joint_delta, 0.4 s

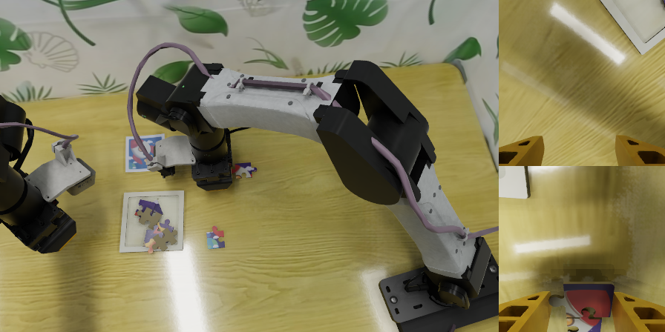R joints 46 131 102 -63 1 -34, 302 -4 24, -1 -3 -100, 99 -17 -1, 39. L joints -11 87 63 -67 0 45, 247 265 111, -1 0 -100, -82 -57 1, 47. Camera -14 23 753, 38 -11 -92, -28 -96 0

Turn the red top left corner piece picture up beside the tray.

R508511497516503507497 L500500500500500500501
